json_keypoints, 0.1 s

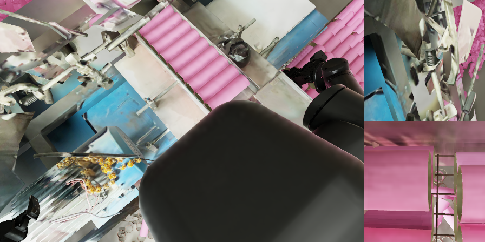R 120 -583 88, 15 1 -99, -99 -8 -15, 49. L 359 428 454, 75 -33 -57, -38 -92 2, 107. Camera 143 14 1094, 14 -12 -98, -64 -77 0
{"right": {"points": [102.2, -584.1, 207.2, 153.5, -580.4, 93.4, 85.8, -585.9, 83.5]}, "left": {"points": [268.4, 467.7, 522.4, 334.1, 369.6, 455.1, 382.9, 487.3, 451.9]}}

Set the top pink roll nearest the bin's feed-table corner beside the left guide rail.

{"right": {"points": [92.9, -588.2, 255.4, 139.4, -585.2, 140.8, 80.0, -590.0, 132.4]}}
